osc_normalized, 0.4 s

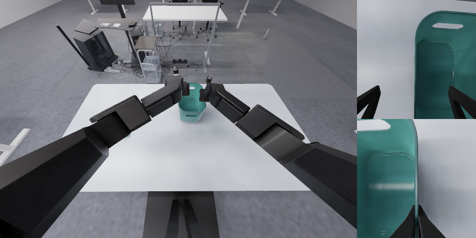R 663 -140 126, 43 9 -90, 0 -100 -10, 3. L 655 28 190, 52 -7 -85, 0 -100 8, 86. Base. Camera 218 25 629, 50 0 -87, 0 -100 0

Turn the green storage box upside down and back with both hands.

[0.000, 0.000, 0.002, 0.000, 0.000, 0.000, 1.00, 0.089, -0.059, -0.208, 0.010, 0.129, -0.034, -0.17, 0.000, 0.000, 0.000]
